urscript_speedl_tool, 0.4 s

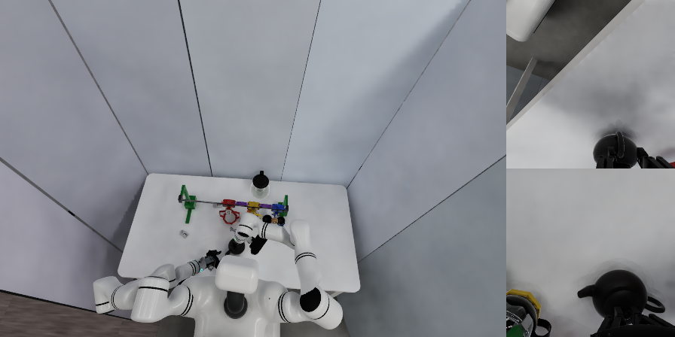R -47 1330 420, -15 98 11, -57 1 -82, 12. L -118 1343 359, 54 71 45, -64 -1 77, 26. Camera 1409, 2 84 54, 100 -3 0

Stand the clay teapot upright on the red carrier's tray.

speedl(in_tool([0.004, 0.002, 0.012, 0.00, 0.00, 0.00]), a=5) # right
rq_move(255) # right
speedl(in_tool([0.000, 0.000, 0.000, 0.00, 0.00, 0.00]), a=5) # left
rq_move(140) # left
